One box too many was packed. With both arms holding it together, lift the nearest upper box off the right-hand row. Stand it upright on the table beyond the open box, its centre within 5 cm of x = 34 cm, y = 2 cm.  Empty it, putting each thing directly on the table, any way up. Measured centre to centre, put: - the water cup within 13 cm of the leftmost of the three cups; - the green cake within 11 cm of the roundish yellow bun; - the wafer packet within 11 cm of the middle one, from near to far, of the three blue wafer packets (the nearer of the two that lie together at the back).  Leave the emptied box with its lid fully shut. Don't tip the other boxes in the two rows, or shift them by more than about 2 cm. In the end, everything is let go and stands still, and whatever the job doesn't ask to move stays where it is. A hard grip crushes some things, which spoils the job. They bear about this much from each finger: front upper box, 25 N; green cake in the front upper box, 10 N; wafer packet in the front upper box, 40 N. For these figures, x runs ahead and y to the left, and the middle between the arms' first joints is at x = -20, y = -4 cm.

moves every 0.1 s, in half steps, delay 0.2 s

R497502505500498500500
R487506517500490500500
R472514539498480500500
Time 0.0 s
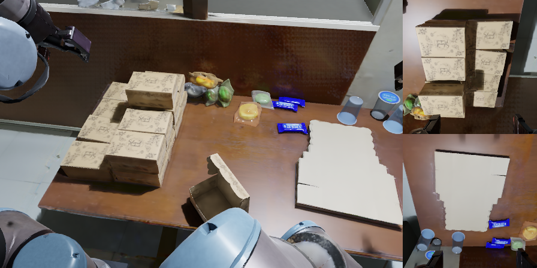C548 R609590363507588547401500515088 L425588388507587550401500512088

R453526564498466498500
R426538590496452499500
R395552611496440499500
R360566629495428497500
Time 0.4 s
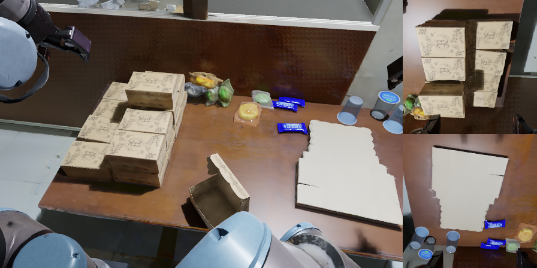C548 R606591367503589546400499508088 L425588388507587550401500512088

R322582639495418497500
R283596640495408497500
R321578607495428497500
R290590597495424497500
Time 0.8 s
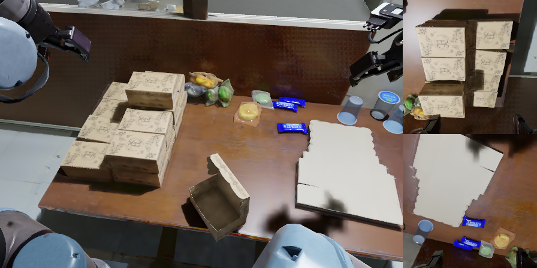C548 R590599381491589544402500479088 L425588388507587550401500512088

R258602584495418497500
R300584560497434497500
R263600548497426497500
R232614528497422497500
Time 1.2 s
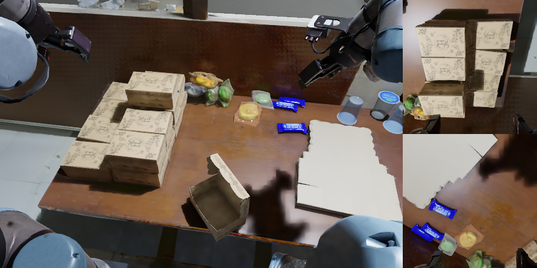C548 R565610394478591536414500449088 L425588388507587550401500512088

R281592517497436497500
R252608497497430497500
R234618472497426497500
R287594471497442497500
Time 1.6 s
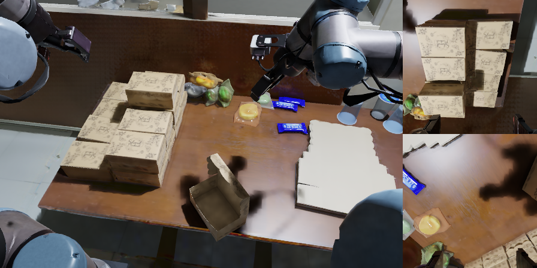C548 R536622399470591527434500425088 L425588388507587550401500512088

R270604450499438496500
R270608432499438496500
R319584441500452498500
R321588429500450498500
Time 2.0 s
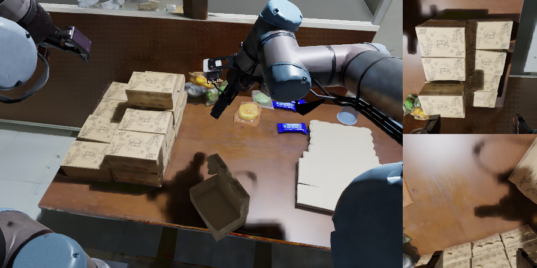C548 R508634395465592517456500410088 L425588388507587550401500512088

R336582423500454498500
R350576424500458498500
R382562436500466498500
R420542454500478498500
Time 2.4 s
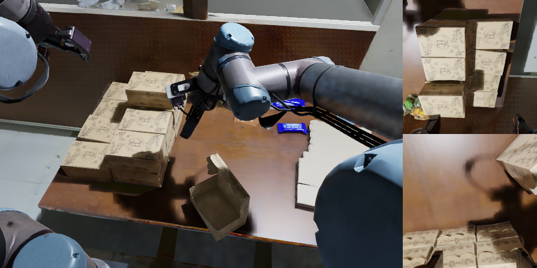C548 R486645387463592509476500403088 L425588388507587550401500512088

R453524473500486500500
R475512487500494500500
R489506494
R493502497
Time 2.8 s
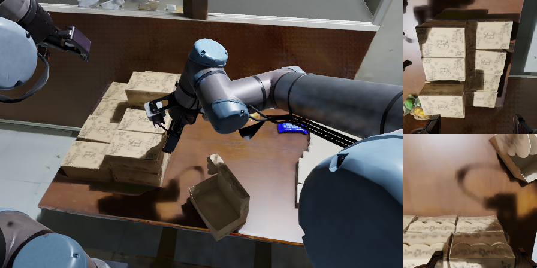C548 R475651381463593505487500401088 L425588388507587550401500512088

R496500499
hold
hold
hold
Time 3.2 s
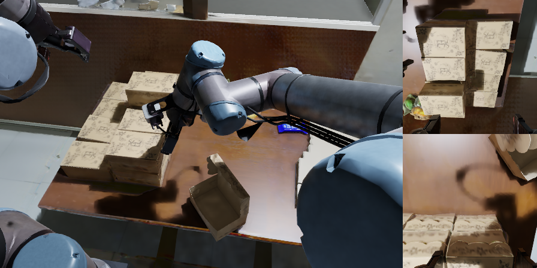C548 R474652380463593505488500401088 L425588388507587550401500512088

L500502500
L500508502499506504500
L503518503495512507500
L506530507495522513500
L506544509492532518500
L508558510488540521500
L509570512485550526500
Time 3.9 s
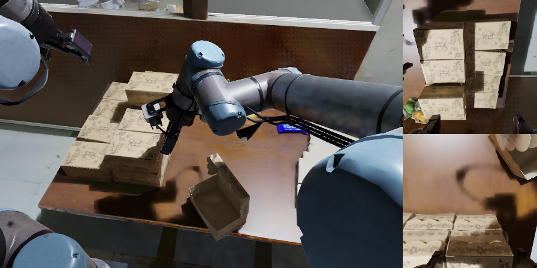C548 R473652380463593505488500401088 L426590388506587548401498517088

L509580512484558528500
L508590510480564529500
L506598509480570531500
L506604507478576529500
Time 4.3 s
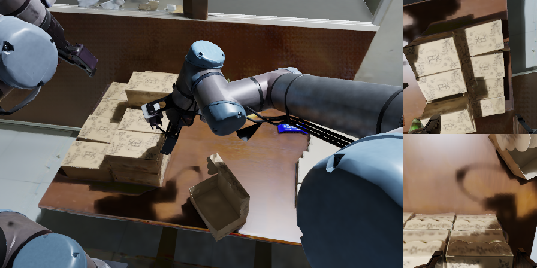C548 R473652380463593505488500401088 L427597390506591542407489536088

L505608505478580529500
L504612501475584526500
L502614500475584524500
L501614496476586522500
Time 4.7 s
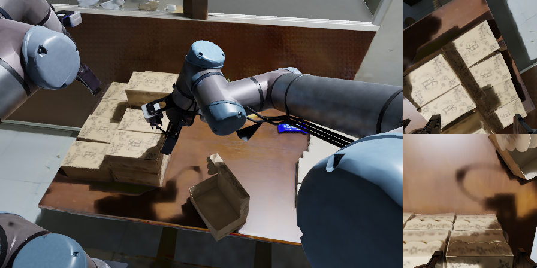C548 R473652380463593505487500401088 L428610391506595532425483564088

L500612492475584518500
L497608488477584515500
L497602486478580511500
L497596484479576509500
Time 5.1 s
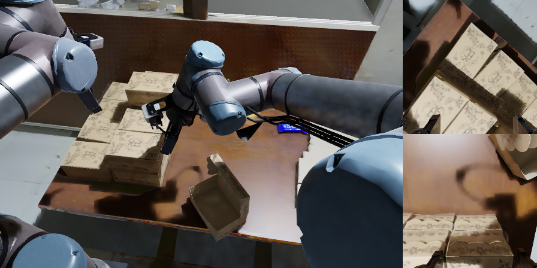C548 R473652380463593504487500401088 L428623390505598520454485587088

L496590482480572504500
L496580482482566502500
L496570482484558501500
L497560484486548501500
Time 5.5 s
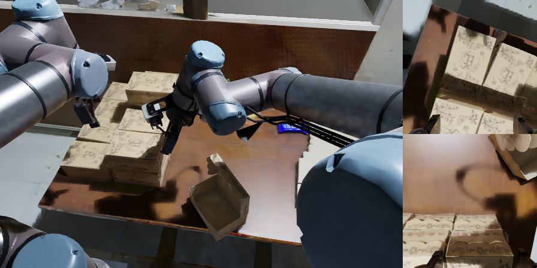C548 R473652380463593504487500401088 L428635388506599509485492599088

L497548486488538501500
L498534490492528500500
L499522494494518499500
L499512496498510498500
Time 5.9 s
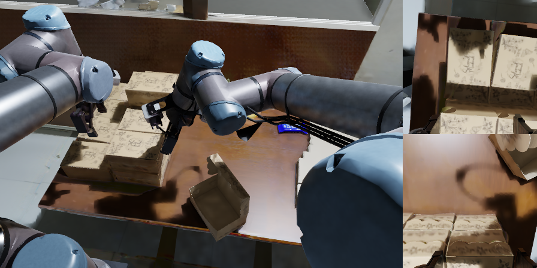C548 R473652380463593504487500401088 L427643387507600501506498600088

L498506498
L498504498
hold
hold
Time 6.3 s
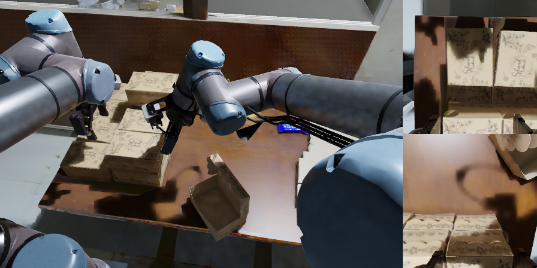C548 R473652380463593505487500401088 L427644386507600499512500599088

hold
hold
hold
R500512498500500500460 L502512498500500500460
R499522496500500500460 L501522496500500500460
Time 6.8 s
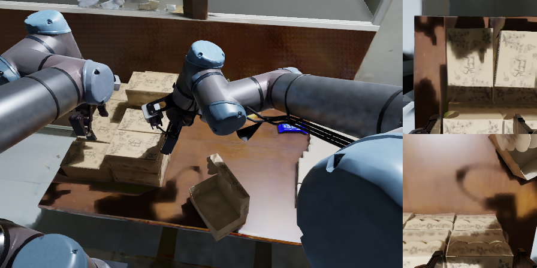C548 R473652380463593505487500401088 L427645386507600499512500599088

R501534494500500500460 L501534494500500500460
R500540492 L501538494
R498544492500500500460 L501542496500500500460
R499546494500500500460 L502546498500500500463
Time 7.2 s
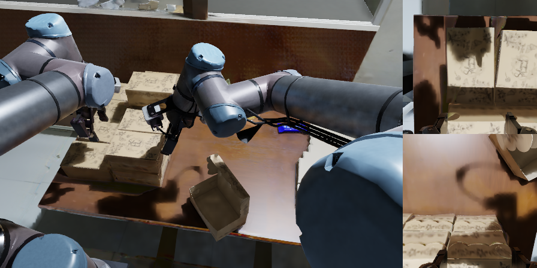C548 R473653380463593505487500401072 L427647385507600499512500599065

R499548496500500500470 L502546498500500500473
R500546498500500500473 L502546500500500500473
R500544498500500498477 L502544500500500500485
R500542498500500498488 L502540500
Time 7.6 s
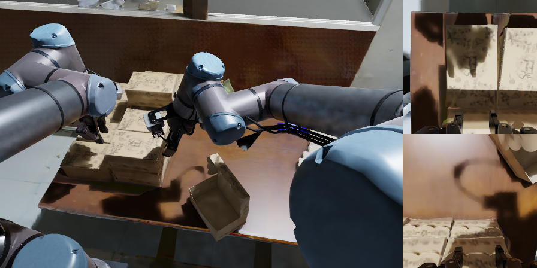C548 R473658379462593505488500401038 L427652385507600499512500599028

R500538498 L502536500
R500530498 L502528500
R500528498 L502524500
R500526500 L502522500
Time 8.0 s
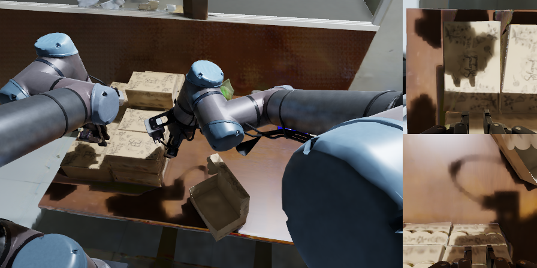C548 R473663379463593505488500401020 L427657385507600499512500599020

R500526500 L502520500
R500526500 L502520500
R500524498 L502518500
R500522498 L502518500
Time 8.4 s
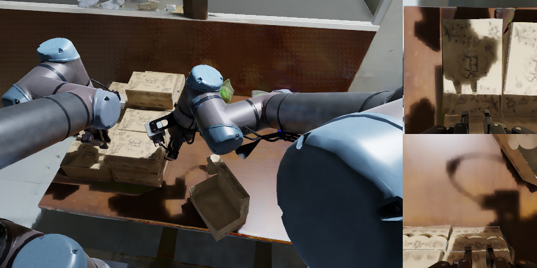C548 R473666379463593505488500401020 L427660385507600499512500599020

R500520498 L502516502
R498516498 L502512502
R496514499 L506510501
R494512499 L508506500
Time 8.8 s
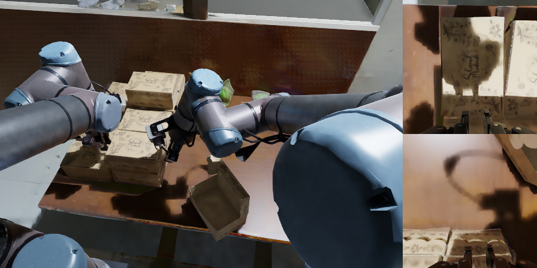C548 R473668379463593505488501401020 L427662385507600499512500599020

R494510499 L510504498
R492508500 L510502498
R492506502 L510502498
R492506502 L510502500
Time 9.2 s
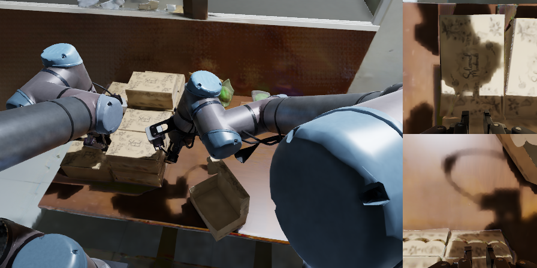C548 R473669379463593505488500401020 L427663385507600499512500599020

R492504502 L508500500
R492504502 L506500501
R492502502 L504500501
R492502502
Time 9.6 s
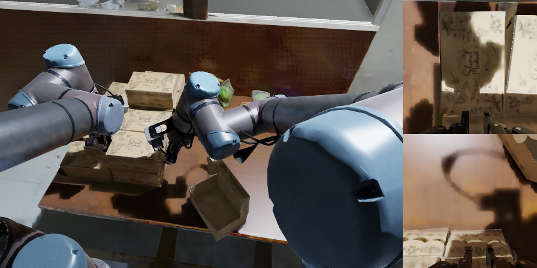C548 R472670379463593505488500401020 L428663385507600499512500599020

R492502502
R490502502
R490502502
R490502502
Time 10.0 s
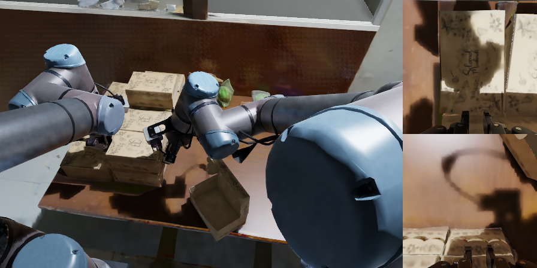C548 R471670379463593505488500401020 L429663385507600499512500599020

R492502502
R494502501
R494500501
R496500499
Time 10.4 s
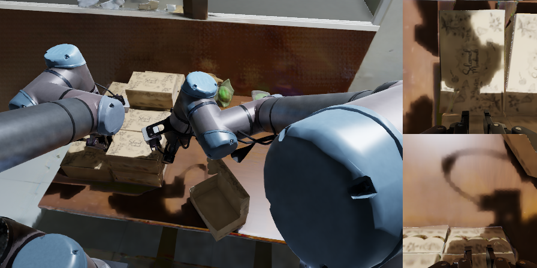C548 R470670380463593505487500401020 L429663385507600499512500599020

R496500499
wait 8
R496500501 L502498500
R496500501
R494498501 L504496499
R494496499 L504496499
R492494500 L506494499
R492492500 L506490499
R492488500 L505488497
R491486498 L505486497
R491480498 L505482495
R491474496 L505480493
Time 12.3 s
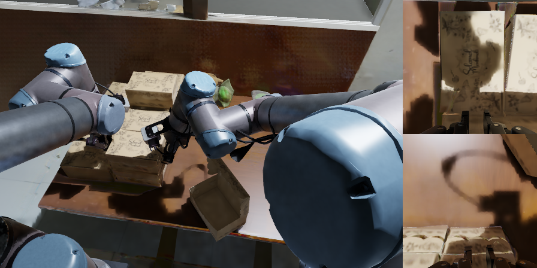C548 R470670379464593504487500401020 L429663385507600499512500599020

R492466493 L504470491
R492458492 L506464489
R496450493 L508456490
R501446494 L512452491
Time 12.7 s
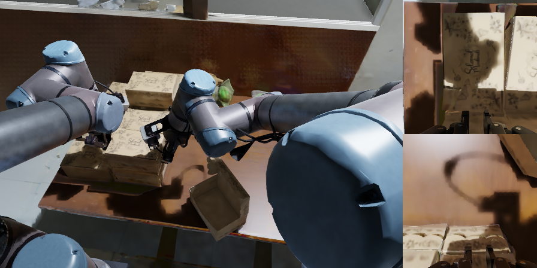C548 R470668379464593504487500401020 L429660384507600499512500599020

R503444495 L517450492
R505442497 L519448494
R508442498 L520448496
R508442500 L521448495
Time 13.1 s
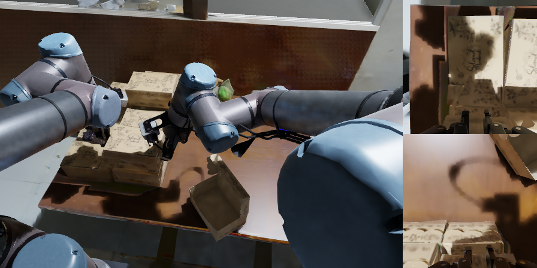C548 R471663377464593504487500401020 L430655383507600499512500599020

R508440500 L521448495
R508440500 L521448495
R508442500 L521450495
R506444501 L520452496
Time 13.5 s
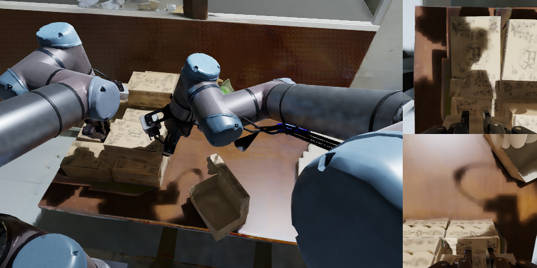C548 R473657377464593504487500401020 L431649383507600499512500599020

R502456502 L516464497
R500468500 L512476497
R496478501 L510486498
R494486501 L508492498
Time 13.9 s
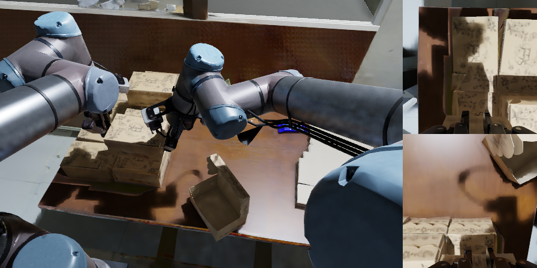C548 R475652377465593504487500401020 L433644382507600499512500599020

R492488502 L506494499
R492490502 L506496499
R492490502 L506496499
R492492502 L506498499
